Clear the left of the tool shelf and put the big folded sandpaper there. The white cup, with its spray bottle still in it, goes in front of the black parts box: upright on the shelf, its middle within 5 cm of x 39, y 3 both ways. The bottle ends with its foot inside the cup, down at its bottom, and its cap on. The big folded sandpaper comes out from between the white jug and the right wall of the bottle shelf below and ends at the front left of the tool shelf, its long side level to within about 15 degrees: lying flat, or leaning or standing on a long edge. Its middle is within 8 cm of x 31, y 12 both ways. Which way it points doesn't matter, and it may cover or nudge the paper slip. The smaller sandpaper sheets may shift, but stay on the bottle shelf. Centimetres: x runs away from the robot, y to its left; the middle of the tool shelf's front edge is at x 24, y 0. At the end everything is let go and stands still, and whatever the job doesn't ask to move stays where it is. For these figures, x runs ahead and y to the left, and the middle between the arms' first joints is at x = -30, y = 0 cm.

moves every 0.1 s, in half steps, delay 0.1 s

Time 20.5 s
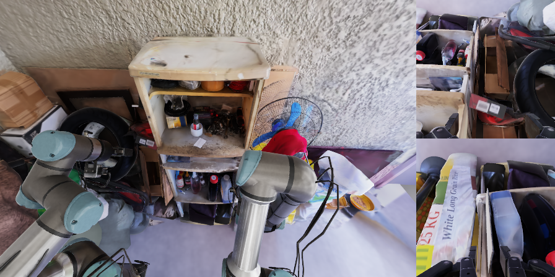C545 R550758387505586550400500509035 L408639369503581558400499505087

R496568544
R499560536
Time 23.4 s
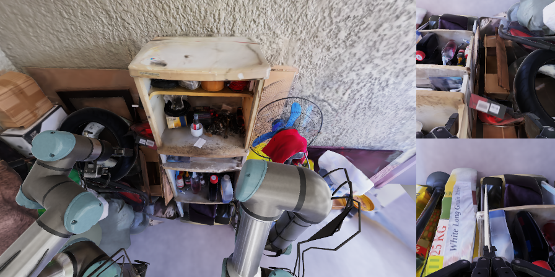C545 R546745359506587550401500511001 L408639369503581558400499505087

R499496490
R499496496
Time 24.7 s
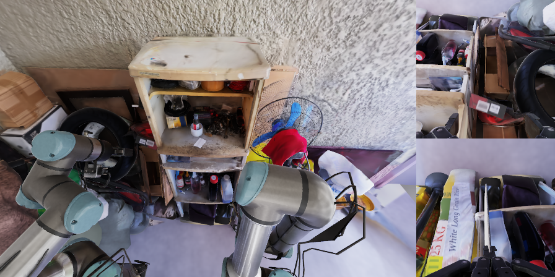C545 R545744357504587550401498511001 L408639369503581558400499505087

R395392505505496553498
R372368506506496565498
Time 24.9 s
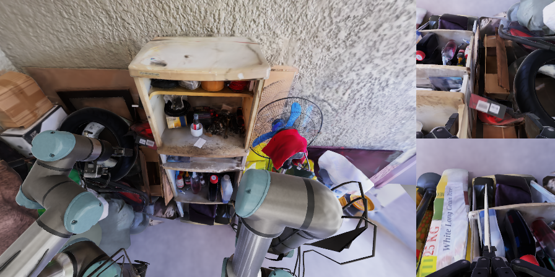C545 R541740358498586551401491510001 L408639369503581558400499505087

R354350506507496573498
R344338507506496579498
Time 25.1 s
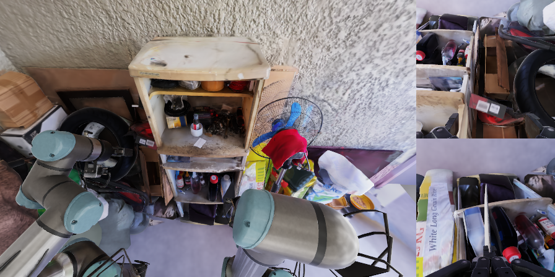C545 R532730358483584552404475509001 L408639369503581558400499505087

R342328506506496583498
R342322506505494585498
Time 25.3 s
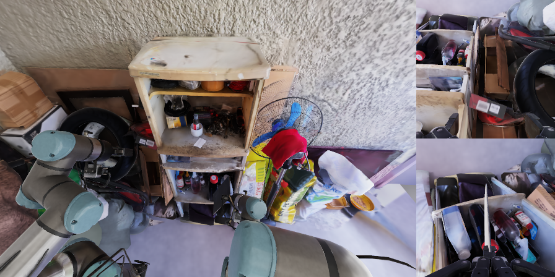C545 R522721359469579553409459508001 L408639369503581558400499505087

R352312508507496592498
R362304507508496600498
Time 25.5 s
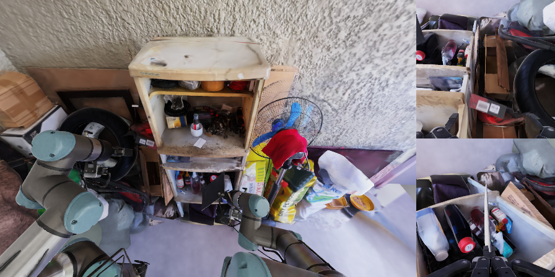C545 R515713359458574553416447507001 L408639369503581558400499505087

R382300505507496606498
R403298506508498610498
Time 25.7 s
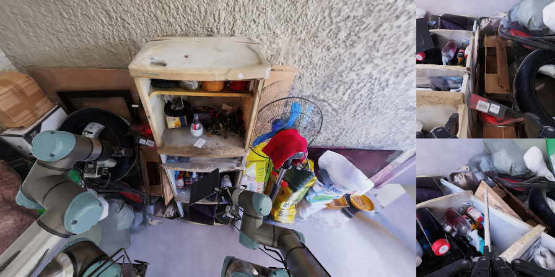C545 R506702360444563554428431505001 L408639369503581558400499505087

R425314505507498604498
R443330503506498596498
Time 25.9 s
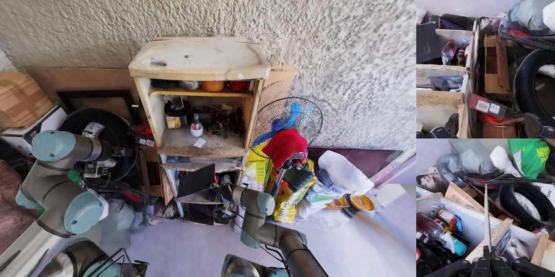C545 R500690360431548555445416504001 L408639369503581558400499505087

R458364501504498579498
R469392502504498567498
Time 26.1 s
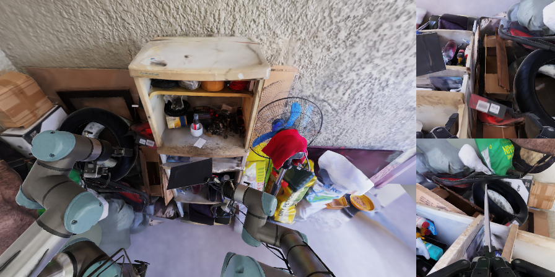C545 R496679361423531556464407502001 L408639369503581558400499505087

R476418511503498555498
R481434522504500547498
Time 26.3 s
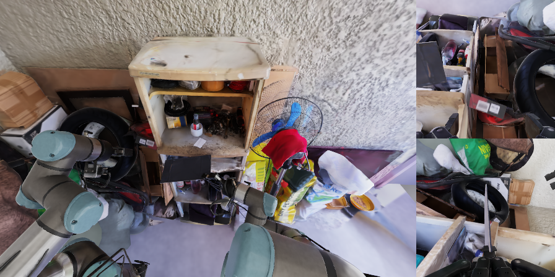C545 R494670361419517556481402501001 L408639369503581558400499505087

R487460559503506539498
R492480592504512533498
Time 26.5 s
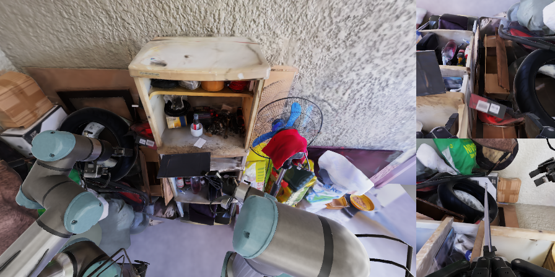C545 R493666363418509556489401501001 L408639369503581558400499505087

R499504623503518525498
R504522644502520516498
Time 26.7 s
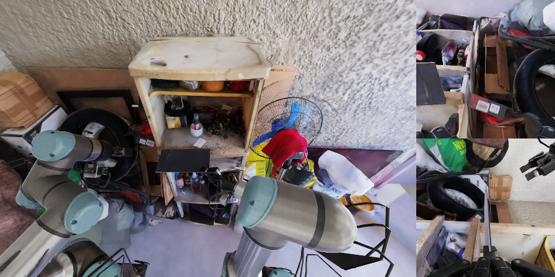C545 R492665367418505558494400501001 L408639369503581558400499505087

R506530632503518510498
R508534616501516506498
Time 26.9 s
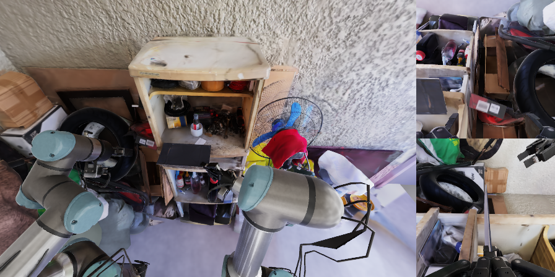C545 R493666375421502561498400501001 L408639369503581558400499505087

R505534587501512504498
R504534565500508502498
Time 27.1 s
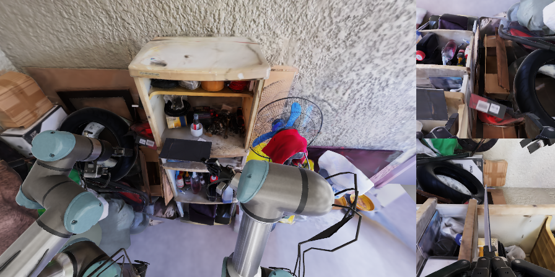C545 R493669384423500564500400500001 L408639369503581558400499505087

R504532547
R504532535
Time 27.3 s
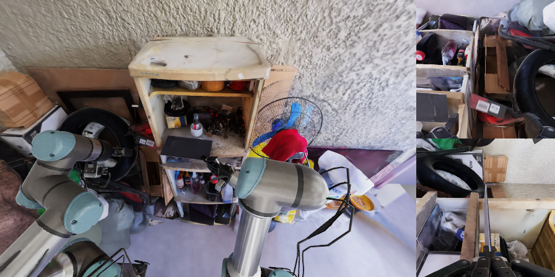C545 R493670387424500565500400500001 L408639369503581558400499505087

R503524523
R502518514
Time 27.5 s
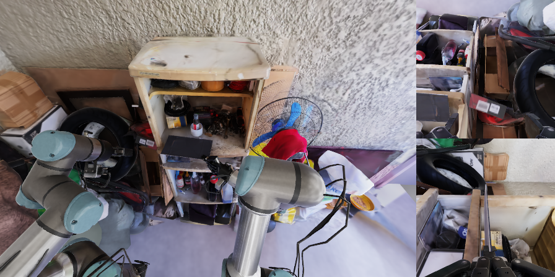C545 R493672389424500565500400500001 L408639369503581558400499505087

R501512508
R499506504
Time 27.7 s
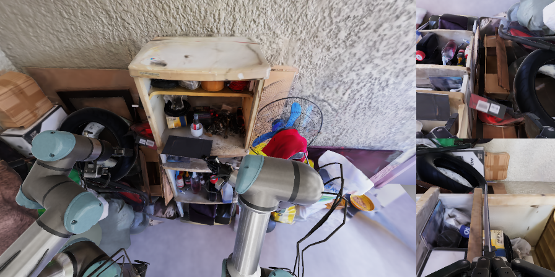C545 R493673390424500565500400501001 L408639369503581558400499505087

R500504502
hold
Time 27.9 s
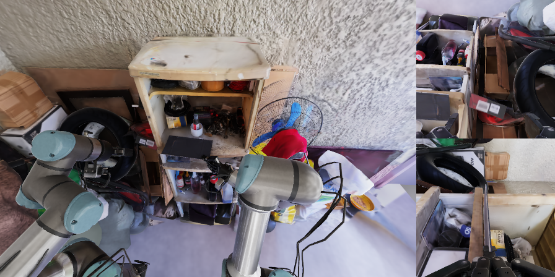C545 R493674390424500566500400501001 L408639369503581558400499505087

hold
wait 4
R500500500500500500540
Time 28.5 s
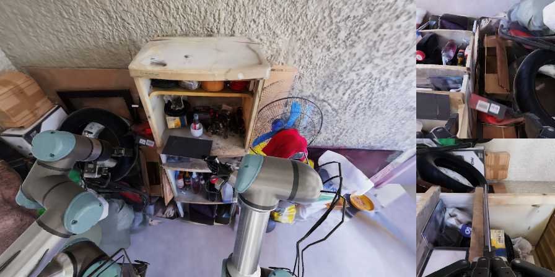C545 R493674390425500566500400500001 L408639369503581558400499505087

R502500500500500500540
R508500487500500500540
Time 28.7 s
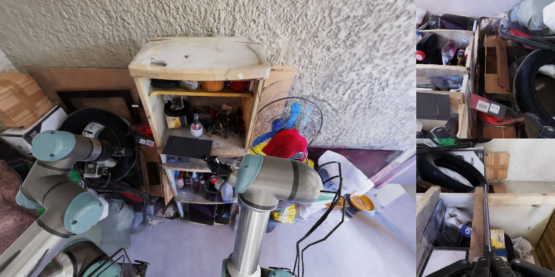C545 R493674390425500566500400500001 L408639369503581558400499505087

R515500474500500500540
R530498441500504500540
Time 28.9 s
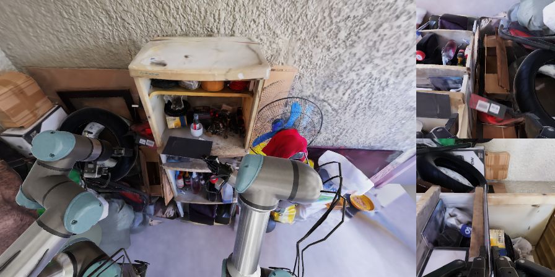C545 R494674390425500566500400500017 L408639369503581558400499505087

R542494410500508500540
R546488389500520500540
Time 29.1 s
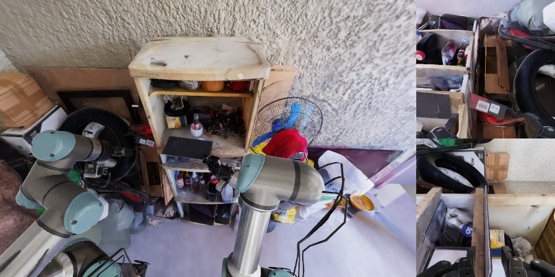C545 R495674388425500566500400500040 L408639369503581558400499505087

R546484375500530500540
R536482388500530500540
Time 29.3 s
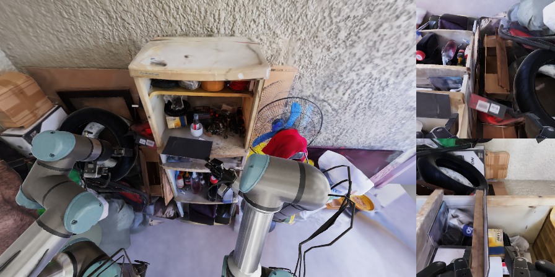C545 R498674381427500568500400501052 L408639369503581558400499505087

R530484407502530500529
R518488436502520500515
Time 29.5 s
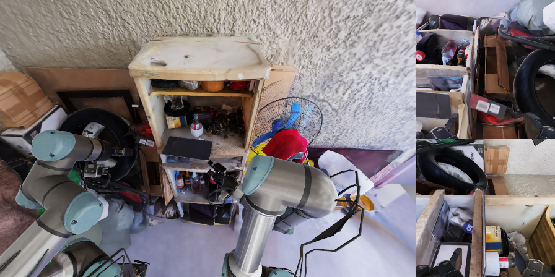C545 R501673374432500573500400500076 L408639369503581558400499505087

R511492461500514500507
R507494479500508500500
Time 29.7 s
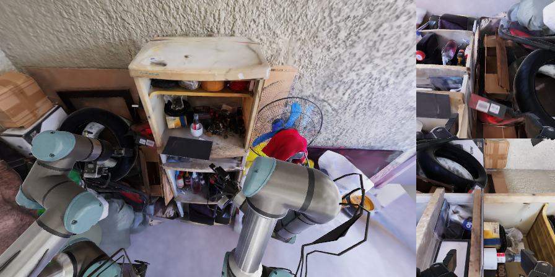C545 R502672370435500576500400500086 L408639369503581558400499505087

R503496488
R503498494
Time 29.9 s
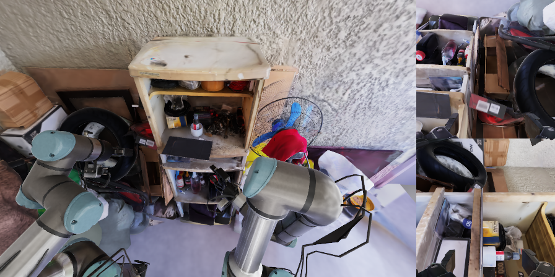C545 R502672368437500578500400500087 L408639369503581558400499505087

hold
hold
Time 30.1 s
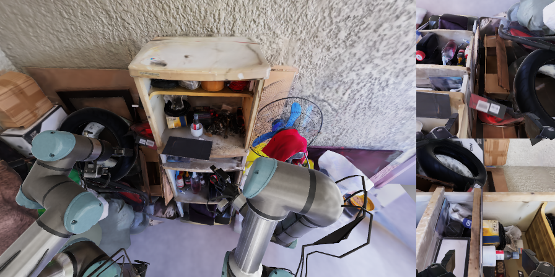C545 R502671368437500578500400500087 L408639369503581558400499505087

hold
hold
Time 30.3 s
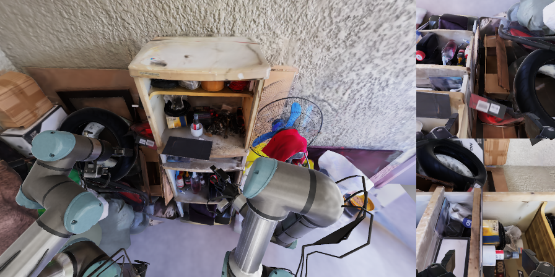C545 R502671368438500578500400500087 L408639369503581558400499505087

hold
hold
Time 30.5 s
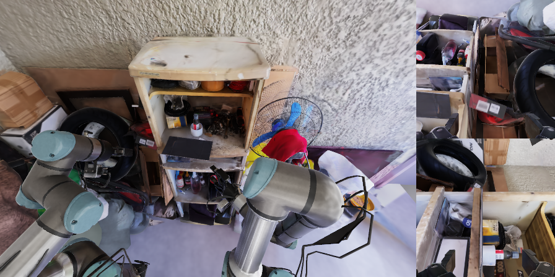C545 R503671368438500578500400500087 L408639369503581558400499505087

hold
hold
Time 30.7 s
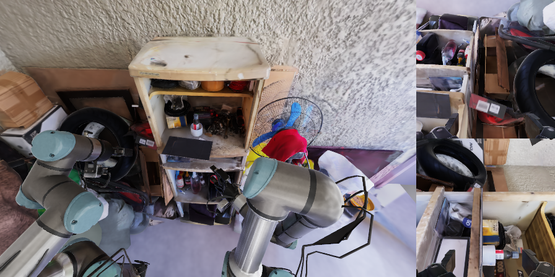C545 R503671368438500578500400500087 L408639369503581558400499505087

hold
hold
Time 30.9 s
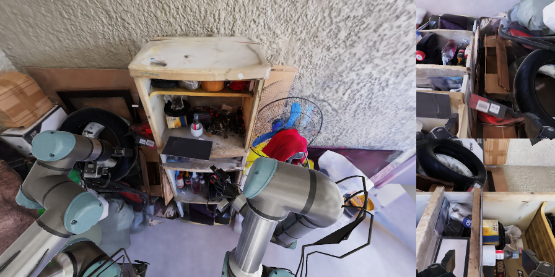C545 R503671368438500578500400500087 L408639369503581558400499505087

hold
hold
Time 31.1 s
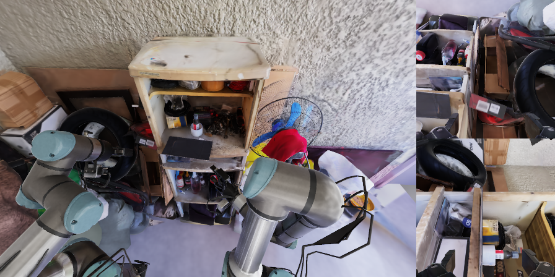C545 R503671368438500578500400500087 L408639369503581558400499505087

hold
hold
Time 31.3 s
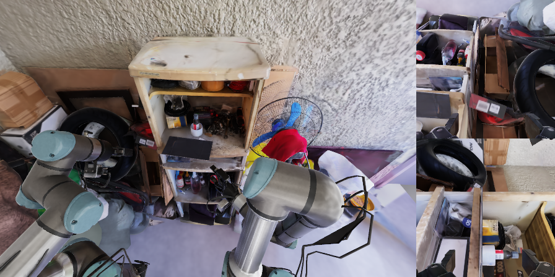C545 R503671368438500578500400500087 L408639369503581558400499505087

done
